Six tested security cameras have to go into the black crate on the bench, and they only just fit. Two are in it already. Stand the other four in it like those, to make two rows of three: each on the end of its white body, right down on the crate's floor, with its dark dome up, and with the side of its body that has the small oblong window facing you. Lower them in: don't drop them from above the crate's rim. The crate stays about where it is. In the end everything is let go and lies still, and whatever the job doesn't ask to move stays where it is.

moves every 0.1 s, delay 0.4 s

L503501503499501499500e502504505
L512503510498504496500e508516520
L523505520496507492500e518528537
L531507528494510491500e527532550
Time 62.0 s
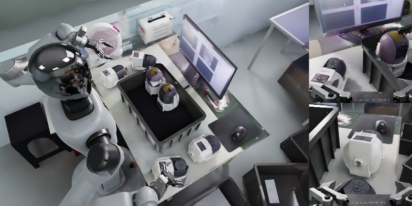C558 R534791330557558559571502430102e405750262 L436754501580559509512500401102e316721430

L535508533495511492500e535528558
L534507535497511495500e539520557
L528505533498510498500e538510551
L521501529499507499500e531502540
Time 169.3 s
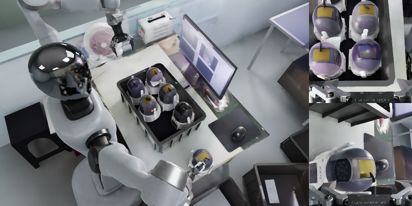C558 R558779332549563561558425532101e506642278 L457735478520593468416500446102e370633458

R500501498
hold
hold
hold
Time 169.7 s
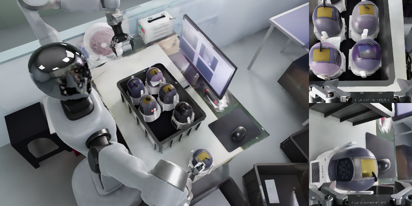C558 R557780331548564560558426532101e506642278 L457735478520593468416500446102e370633458

R502501503498499504500
R504502506496498509500
R508499510493497512500
R509500511492497514500
R510499513492496515500
R510500512492496515500
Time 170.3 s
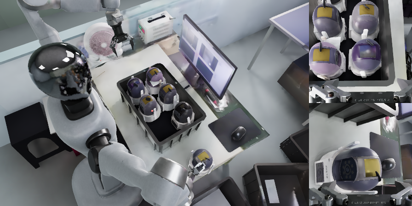C558 R557781332543569558564431535101e506640282 L457735478520593468416500446102e370633458

R512499512492496514500
R511501511492496514500e511505517
R511501511492496514500e514510509
R512499512494497513500
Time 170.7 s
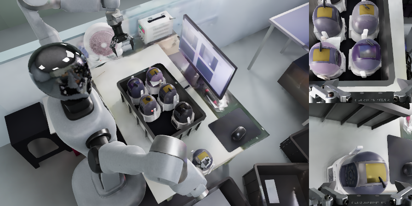C558 R559782336522584550577454544101e508636294 L457735478520593468416500446102e370633458

R510499509496498508500
R509500506496498506500e510510497
R505501505496498508500e511513492
R508500508498499507500
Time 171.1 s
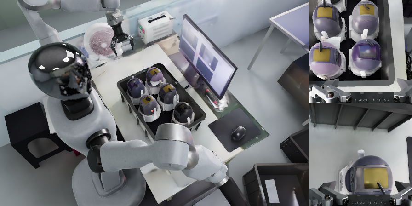C558 R561783341499591541582478552101e512638302 L457735478520593468416500446102e370633458

R507501506497499506500
R506501505497499506500
R506500506497499506500e511513499
R506501504497499505500e509512495
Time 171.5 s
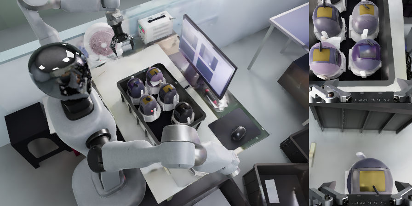C558 R562783343488593535583490555101e517642303 L457735478520593468416500446102e370633458

R505500504
R503500501
hold
hold
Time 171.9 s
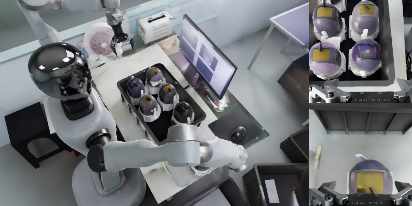C558 R564783344479593530582500557101e521646305 L457735478520593468416500446102e370633458

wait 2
R501510501500501499500
R503519502
R500522502
R501521502
R502519501e509515496
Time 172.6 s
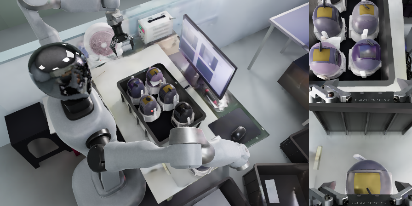C558 R565784345480593531583499556101e523648305 L457735478520593468416500446102e370633458

R501517501e508514494
R502510502
R501508502
R502508501
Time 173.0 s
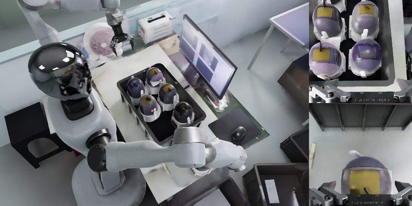C558 R565793345480593530583500556101e526653306 L457735478520593468416500446102e370633458

R501509500
R501506501
R501505501
R501506501
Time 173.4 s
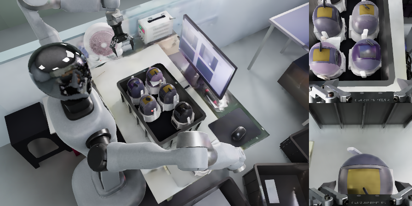C558 R566797346480593530583500556101e528656305 L457735478520593468416500446102e370633458

R500507501e503507495
R500506501e503507495
R500504501
R500502500
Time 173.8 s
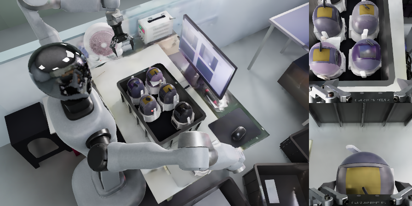C558 R566799346480593530583500556101e529658305 L457735478520593468416500446102e370633458

hold
hold
hold
R500501500500500501460
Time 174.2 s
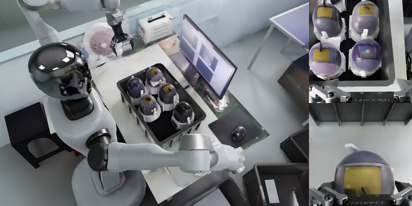C558 R566801346480593530583500556102e530660304 L457735478520593468416500446102e370633458

R500501500500500501460
R499501500500500500460
hold
hold
hold
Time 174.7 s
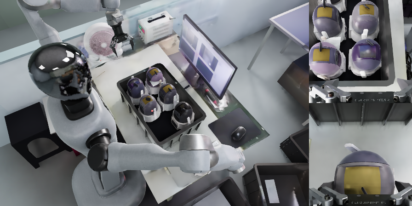C558 R567801346479593530583500556101e530660304 L457735478520593468416500446102e370633458

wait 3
R499487500
R500473500
R502456502
R503448503
R498445506
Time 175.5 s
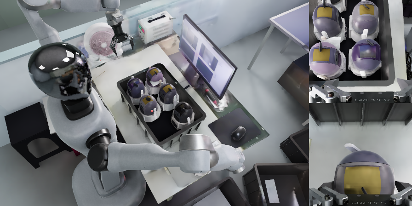C558 R566800346479593530583501556101e529658304 L457735478520593468416500446102e370633458

R494443509
R485445517
R480449521
R472454525e470474495
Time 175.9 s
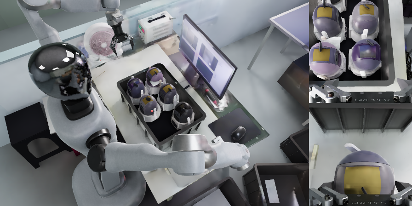C558 R566781346479593530583501555101e522648301 L457735478520593468416500446102e370633458

R471456528e470476496
R468458531
R467459531
R466461531
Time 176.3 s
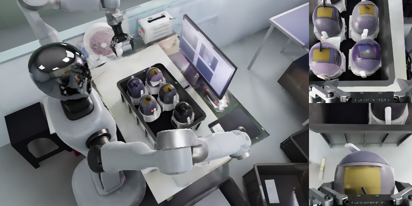C558 R558762352480593530584501555101e510637299 L457735478520593468416500446102e370633458

R466462531
R469467527
R473471523
R485483513
